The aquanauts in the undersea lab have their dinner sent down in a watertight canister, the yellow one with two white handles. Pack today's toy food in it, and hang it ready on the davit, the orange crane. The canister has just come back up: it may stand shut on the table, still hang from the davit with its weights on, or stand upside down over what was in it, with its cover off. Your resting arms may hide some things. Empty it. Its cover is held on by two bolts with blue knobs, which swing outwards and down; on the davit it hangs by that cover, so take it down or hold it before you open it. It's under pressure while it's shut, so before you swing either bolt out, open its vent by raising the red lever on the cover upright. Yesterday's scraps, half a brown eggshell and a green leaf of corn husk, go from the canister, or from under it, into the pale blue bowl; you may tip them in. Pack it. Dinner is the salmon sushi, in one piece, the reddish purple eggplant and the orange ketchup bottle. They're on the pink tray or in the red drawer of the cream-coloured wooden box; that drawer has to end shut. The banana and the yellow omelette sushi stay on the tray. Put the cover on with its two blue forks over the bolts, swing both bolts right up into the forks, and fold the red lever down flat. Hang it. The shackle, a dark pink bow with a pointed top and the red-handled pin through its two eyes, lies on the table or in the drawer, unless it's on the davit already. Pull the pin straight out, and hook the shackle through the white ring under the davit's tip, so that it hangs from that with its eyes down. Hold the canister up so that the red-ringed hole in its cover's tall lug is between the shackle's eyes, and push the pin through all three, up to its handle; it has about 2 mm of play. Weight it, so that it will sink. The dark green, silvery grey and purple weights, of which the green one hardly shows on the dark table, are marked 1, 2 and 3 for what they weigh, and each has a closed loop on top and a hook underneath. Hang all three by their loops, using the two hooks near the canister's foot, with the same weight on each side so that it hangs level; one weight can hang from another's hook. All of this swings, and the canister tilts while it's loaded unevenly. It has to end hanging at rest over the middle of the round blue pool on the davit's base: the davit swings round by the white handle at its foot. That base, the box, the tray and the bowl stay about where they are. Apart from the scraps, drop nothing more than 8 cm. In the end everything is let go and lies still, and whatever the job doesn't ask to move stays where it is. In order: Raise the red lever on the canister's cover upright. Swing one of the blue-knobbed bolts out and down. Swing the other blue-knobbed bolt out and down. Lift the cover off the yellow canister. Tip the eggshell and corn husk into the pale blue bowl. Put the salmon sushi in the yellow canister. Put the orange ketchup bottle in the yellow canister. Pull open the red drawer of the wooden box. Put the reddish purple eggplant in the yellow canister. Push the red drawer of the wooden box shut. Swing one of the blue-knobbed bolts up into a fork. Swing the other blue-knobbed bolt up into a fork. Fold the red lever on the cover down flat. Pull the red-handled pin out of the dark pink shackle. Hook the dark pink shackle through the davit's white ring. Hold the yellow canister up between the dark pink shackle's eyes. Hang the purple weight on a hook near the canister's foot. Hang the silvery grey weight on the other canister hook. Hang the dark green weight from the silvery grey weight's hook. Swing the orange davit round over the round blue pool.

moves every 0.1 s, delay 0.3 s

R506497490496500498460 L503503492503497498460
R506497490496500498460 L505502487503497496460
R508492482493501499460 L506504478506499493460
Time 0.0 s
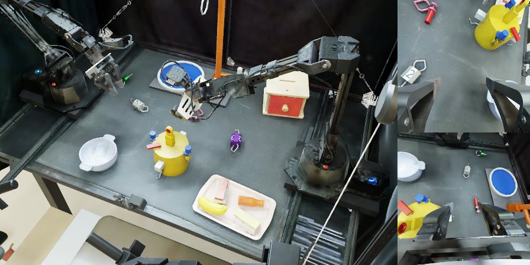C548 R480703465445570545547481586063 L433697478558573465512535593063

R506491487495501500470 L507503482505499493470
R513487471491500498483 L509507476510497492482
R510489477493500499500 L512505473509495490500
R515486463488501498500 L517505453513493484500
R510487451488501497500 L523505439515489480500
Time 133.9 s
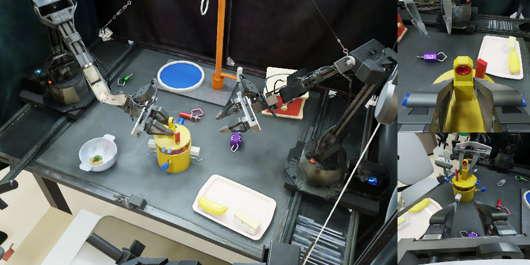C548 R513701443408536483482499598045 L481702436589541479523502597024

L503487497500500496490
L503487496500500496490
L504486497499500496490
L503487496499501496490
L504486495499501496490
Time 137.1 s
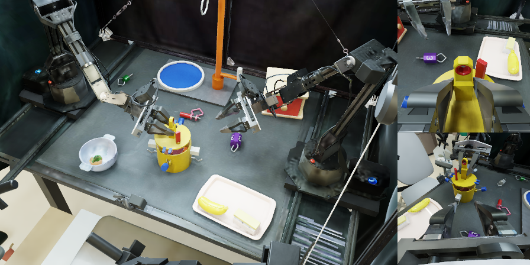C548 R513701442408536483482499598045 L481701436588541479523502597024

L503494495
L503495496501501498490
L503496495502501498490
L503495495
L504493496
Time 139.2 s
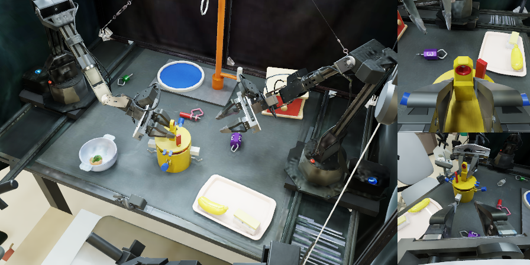C548 R513701442408536483482499598045 L481704436588544480522500598024

L504489497500500496490
L504488496500500496490
L504488495500501496490
L504489496500501496490
L504488495500501496490
L504489496500501496490
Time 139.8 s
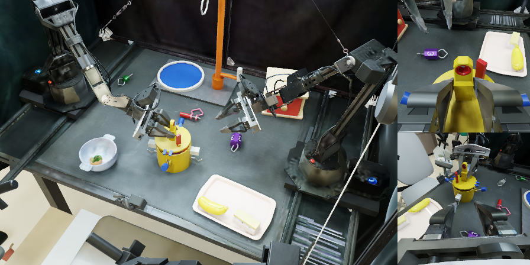C548 R513701442408536483482499598045 L482704436588544481521500598024

L504489496500501496490
L504489496500501496490
L504489496500500496490
L504489496500500497490
L504489496500501497490
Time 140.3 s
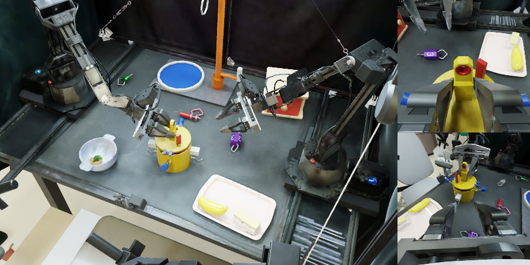C548 R513701442408536483482499598045 L482704436588544481522500598024

L503490496500501496490
L504489496499501496490
L504489497500500496490
L503490497500500496490
L503490497500500497490
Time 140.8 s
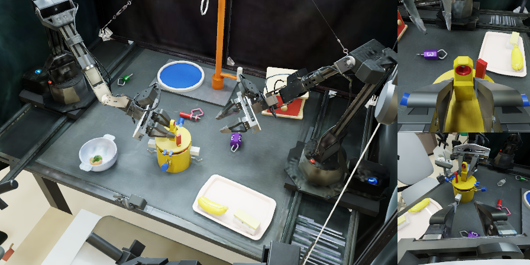C548 R513701442408536483482499598045 L482704436588544481522500598024

L503490496500501497490
L503490496500501497490
L503489496500501496490
L504489496500501496490
L504489496500501496490
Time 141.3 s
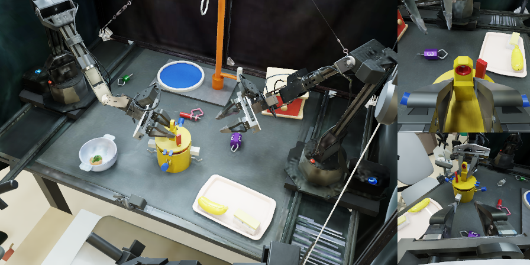C548 R513701442408536483482499598045 L482704436588544481521500598024

L504492496500501496490
L504494497500500496490
L504496497500500496490
L503497497500500496490
L503497497500501497490
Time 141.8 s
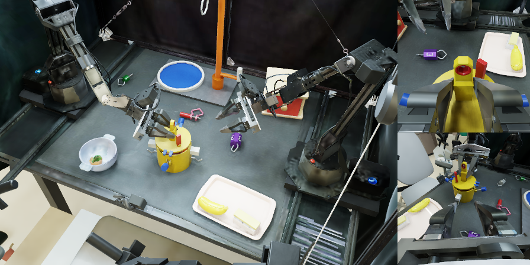C548 R513701442408536483482499598045 L482704435588544480522500598024

L503498497501501497490
L502497497500501497490
L502495498500501497490
L502493498501501497490
L502494499501501497490
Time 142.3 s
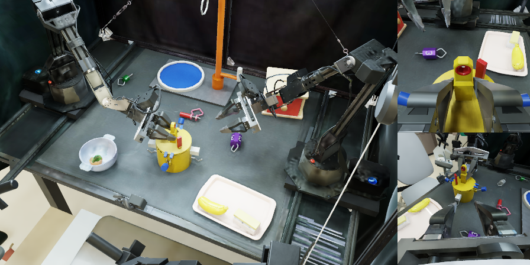C548 R513701442408536483481499598045 L482706435588543481522500598024

L502494499500500497490
L503493499501500497490
L502493499501500497490
L502493499501501497490
L502493498501501497490
L503492498500501496490
L502493498501501497490
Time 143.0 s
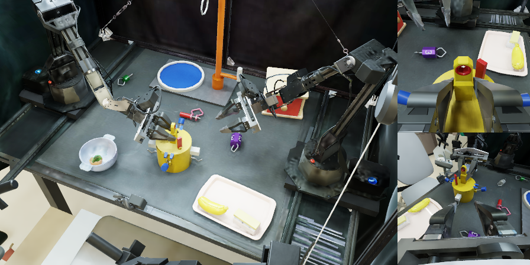C548 R513701442408536483481499598045 L482706435588543481521501598024

L502494499501501497490
L502494499501500497490
R490499510502493496460 L502495500501500497490
R482498519504487493460 L501497500501500497490
R467500536508477488469 L501498500501501497490
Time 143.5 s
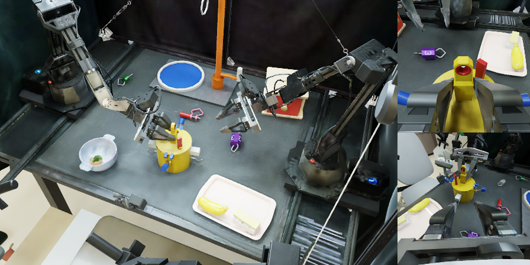C548 R513701442408536483481499598045 L482706435588543480522501598024

R458504546511470485489 L501498500501501497490
R454518549512467484500 L500500500
R454531548512466484500 L501500500
R459539543511469486500
R463541538510473488500
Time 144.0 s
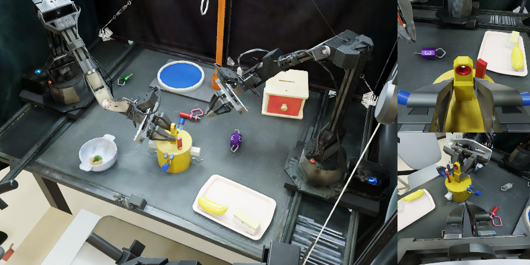C548 R502703455423552463454496589000 L482707435588542480522500598024

R474533521507482492500
R483525506505490496500
R488518495503495499500
R490514491502498501500
R492505495502499502500
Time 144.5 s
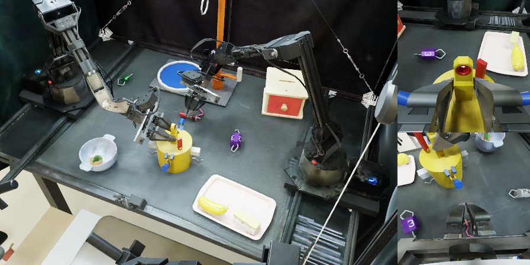C548 R488722470453569445424500565000 L482707435589541480522499597024

R495499497
R497496498
R498495498
R497495499
R497495499
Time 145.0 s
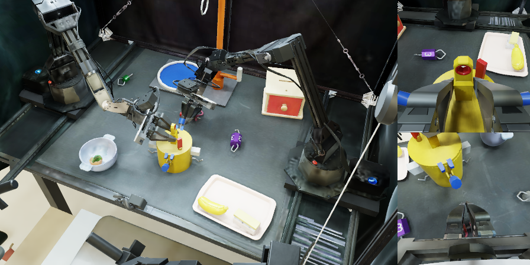C548 R485728468455570445422500562000 L482707435589541480522499597024

R497495499
R497495499
R497494499
R497494499
R498495500
R498495500
R498495500
R499495500
R497495492 L499500500
R496495485502500500500 L498501500
R495494479 L498501501
R494493477 L498502501
R496487485 L499501501
R498482493
R499477499
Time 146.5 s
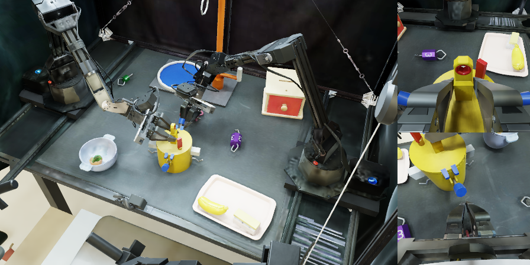C548 R484728463456571445421499562000 L482707435589540480522499597024

R500475500
R500476499
R499475498
R498480498
R496483496
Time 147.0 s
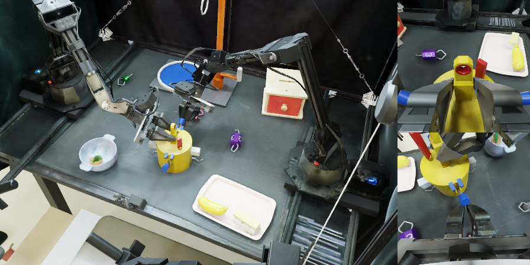C548 R484722459456571445422500562000 L482707435589540480522499597024

R496484494
R496483493
R497486494
R498490494
R498490494
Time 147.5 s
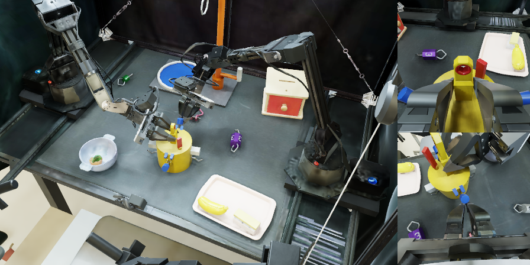C548 R483717458456571445422499562000 L482707435589540480522499598024

R498491492
R497491491
R497491492
R497491494
R497493495
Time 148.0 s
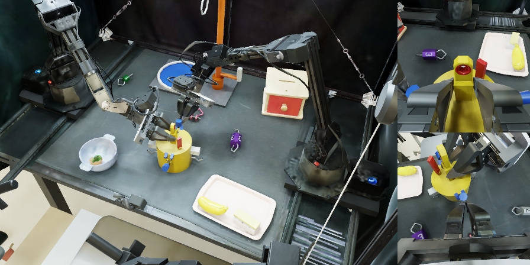C548 R483714456456571446422499562000 L482707435589541480522499598024

R498494497
R498494497
R498494497
R498494497
R498494497
R499496497
R499498497
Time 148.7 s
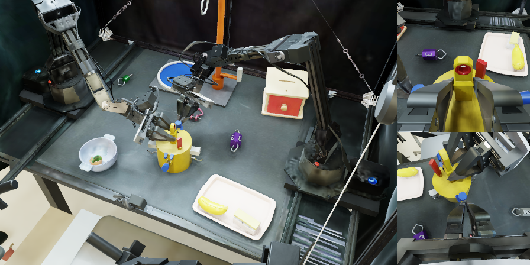C548 R482713455456571446422499562000 L482707435589541480522499598024

R499499497
R499499497
R499499497
R499499497
R499499497
R499499497
R499500497
R499500498
R499500498
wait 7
R504492508500501499500
R508485516500502500500
R514471506501511500500
R520461496501520501500
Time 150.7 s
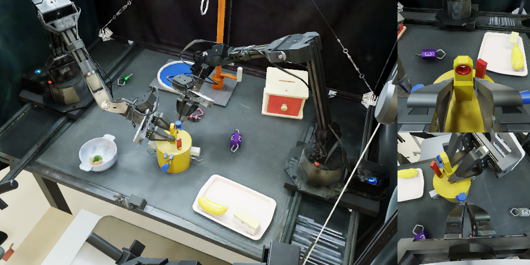C548 R482712455455571446422499563000 L482707435589541480523499597024

R526457479501531501500
R528456466500537501500
R520469460501542501500
R511483461501544500500
R502500467502544500500
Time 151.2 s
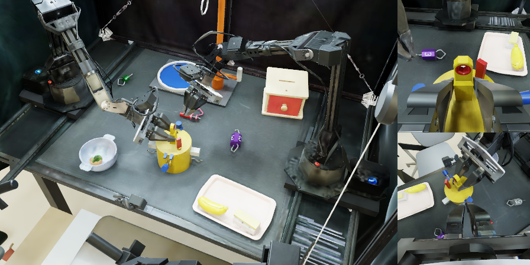C548 R488696448443571458440500580000 L482707435589541480523499597024

R499506484503528501500
R498510495506520499500
R497509501504521499500
R497511495505521498500
R494509491506517500500
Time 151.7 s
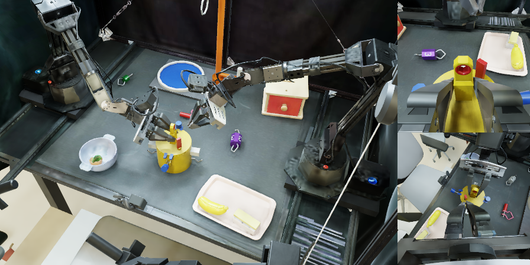C548 R491689428429570493493502600000 L482707435589541480523499597024

R493505498508513501500
R492509494508518499500
R492508497507517499500
R488506485508525500500
R484506479506534500500
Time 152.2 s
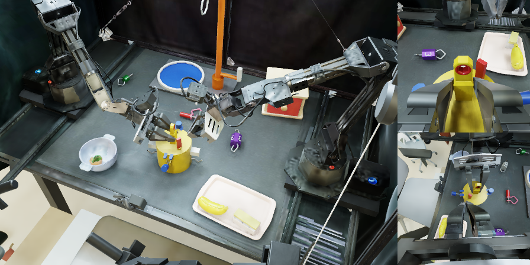C548 R490691422431571514525505597000 L482707435589541480523499597024

R479515471506540499500
R475522471506542499500
R465538479505542499500
R458552485504540499500
R457556493504535500500
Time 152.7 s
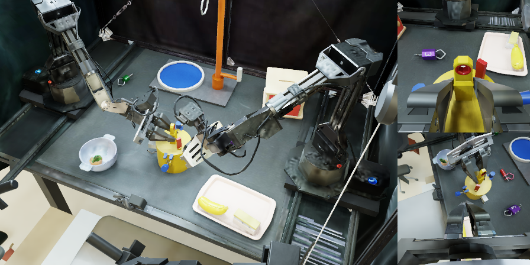C548 R487696408448572546568502574000 L482707435589541480523499597024

R459555498504530500500
R471542509503520500500
R482532519502512500500
R489523527502506501500
R492521531502504502500
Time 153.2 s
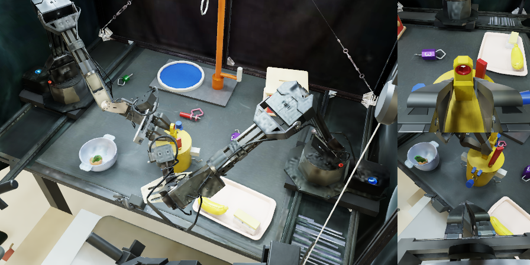C548 R473717397479571568595500530000 L482707435589541480523499597024

R493514526503502501500
R495507523503501500500
R495504520503501500500
R495503520503501500500
R495502520503502500500
